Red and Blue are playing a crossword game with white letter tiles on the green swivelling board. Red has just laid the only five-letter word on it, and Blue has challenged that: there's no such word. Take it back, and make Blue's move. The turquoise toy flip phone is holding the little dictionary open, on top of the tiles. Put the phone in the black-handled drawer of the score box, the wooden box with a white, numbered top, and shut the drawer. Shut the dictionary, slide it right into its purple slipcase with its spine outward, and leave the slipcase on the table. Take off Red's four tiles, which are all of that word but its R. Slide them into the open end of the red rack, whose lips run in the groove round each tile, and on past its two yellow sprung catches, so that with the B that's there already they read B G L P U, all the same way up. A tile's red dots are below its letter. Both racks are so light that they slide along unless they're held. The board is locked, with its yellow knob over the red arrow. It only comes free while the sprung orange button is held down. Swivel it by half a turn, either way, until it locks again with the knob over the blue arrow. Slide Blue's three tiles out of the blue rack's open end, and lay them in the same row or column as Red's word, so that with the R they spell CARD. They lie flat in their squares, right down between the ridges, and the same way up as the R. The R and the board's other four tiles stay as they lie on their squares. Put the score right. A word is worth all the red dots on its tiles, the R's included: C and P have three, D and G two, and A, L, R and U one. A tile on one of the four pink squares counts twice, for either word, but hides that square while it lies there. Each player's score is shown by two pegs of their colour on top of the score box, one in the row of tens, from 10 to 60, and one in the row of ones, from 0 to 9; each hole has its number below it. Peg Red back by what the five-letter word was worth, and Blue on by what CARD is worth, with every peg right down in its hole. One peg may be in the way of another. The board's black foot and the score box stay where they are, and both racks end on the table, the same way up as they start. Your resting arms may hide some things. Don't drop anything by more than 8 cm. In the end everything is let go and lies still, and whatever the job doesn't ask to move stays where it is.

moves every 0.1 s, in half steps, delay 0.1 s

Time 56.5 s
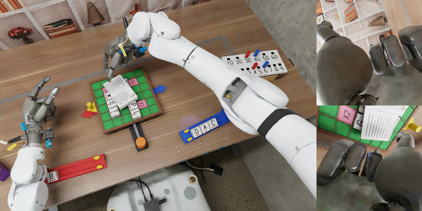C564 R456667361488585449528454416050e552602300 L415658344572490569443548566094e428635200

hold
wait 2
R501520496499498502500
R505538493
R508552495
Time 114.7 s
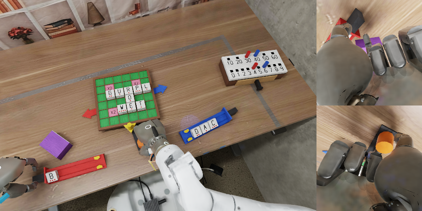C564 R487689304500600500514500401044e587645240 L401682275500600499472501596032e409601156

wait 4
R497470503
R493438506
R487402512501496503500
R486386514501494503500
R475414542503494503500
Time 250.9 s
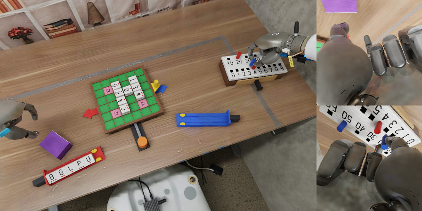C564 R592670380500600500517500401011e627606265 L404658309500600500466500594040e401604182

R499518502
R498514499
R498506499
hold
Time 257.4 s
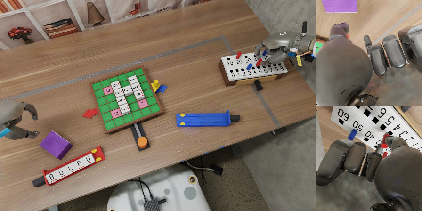C564 R601671383499600500517500401012e625604269 L404658309500600500466500594040e401604182

R525500501
R516498502
R512500502
R512502502
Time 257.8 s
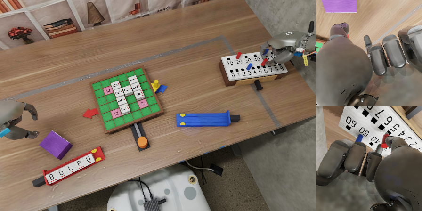C564 R605671383499600500517500401012e625603270 L404658309500600500466500594040e401604182

R516504504
R516504504
R514504503
R510502502
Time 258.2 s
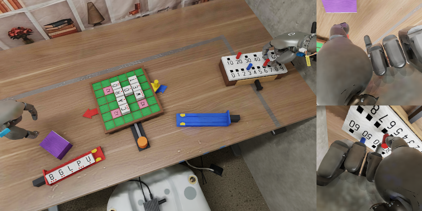C564 R608672383500600500517500401012e624602272 L404658309500600500466500594040e401604182

R504500501
hold
hold
hold
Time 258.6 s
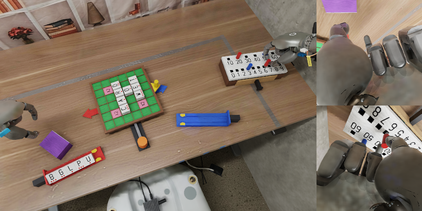C564 R609672383500600500517500401012e624602272 L404658309500600500466500594040e401604182

R498504499
R496508499
R496512499
R498514499
R501514503
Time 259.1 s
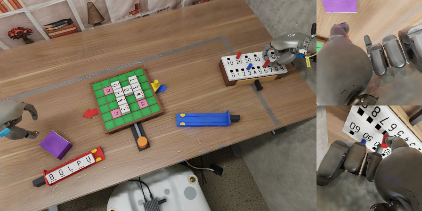C564 R609674383500600500517500401012e624603272 L404658309500600500466500594040e401604182

R501516503
R499518502
R499510502
R498504499
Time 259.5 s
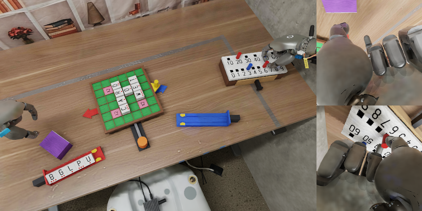C564 R609676384500600500517500401012e622603274 L404658309500600500466500594040e401604182

hold
hold
hold
hold
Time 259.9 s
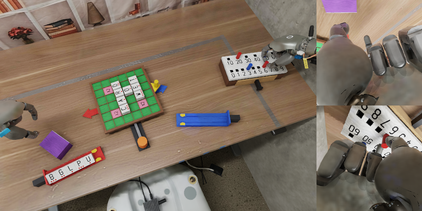C564 R609676384500600500517500401012e622603274 L404658309500600500466500594040e401604182

R500500500500500500519
R500500500500498500519
R500500500500498500510
hold
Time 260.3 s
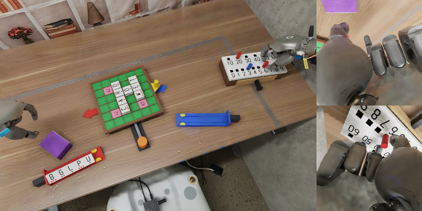C564 R609677384500600500518500402025e622603274 L404658309500600500466500594040e401604182

hold
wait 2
R504474501
R505450504
R532432484503500499518
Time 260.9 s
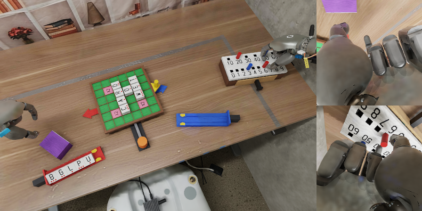C564 R609674384499600499518500402026e623602274 L404658309500600500466500594040e401604182

R555434459503502499518
R567454444499502497510
R560468446
R550472453
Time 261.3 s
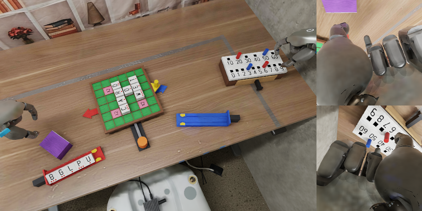C564 R617662377498600501517501401043e629597267 L404658309500600500466500594040e401604182

R533480470e508506479
R527484476e505514483
R519478479
R522472483
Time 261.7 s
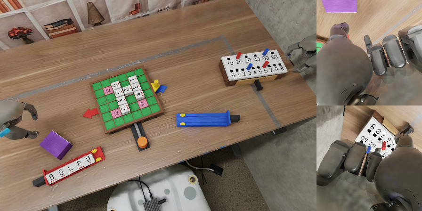C564 R624659370500600499517500401043e632597262 L404658309500600500466500594040e401604182

R518482481
R515490484
R511490487e500510494
R511492489e498512495
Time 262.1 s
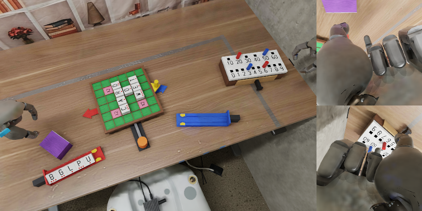C564 R627656367500600500517500401043e634596259 L404658309500600500466500594040e401604182

R507486494
R508484495
R508490490
R507496494
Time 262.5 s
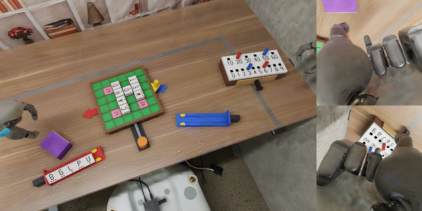C564 R629654365499600500517500401043e634598258 L404658309500600500466500594040e401604182

R503496499
R500498500
hold
hold
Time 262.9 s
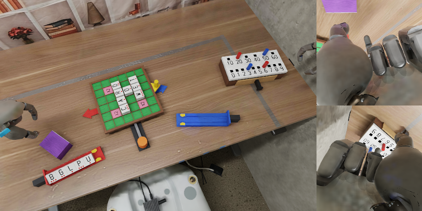C564 R629654365499600500517500401043e634598257 L404658309500600500466500594040e401604182

hold
hold
hold
hold
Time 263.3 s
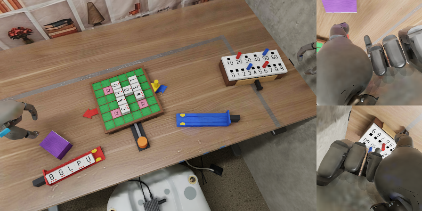C564 R629654365499600500517500401043e634598257 L404658309500600500466500594040e401604182

hold
hold
hold
hold
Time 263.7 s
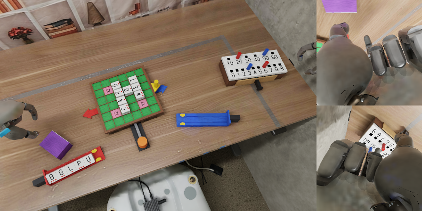C564 R629654365499600500517500401043e634598257 L404658309500600500466500594040e401604182

hold
hold
hold
hold
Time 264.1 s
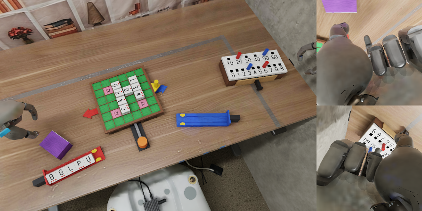C564 R629654365499600500517500401043e634598257 L404658309500600500466500594040e401604182

done
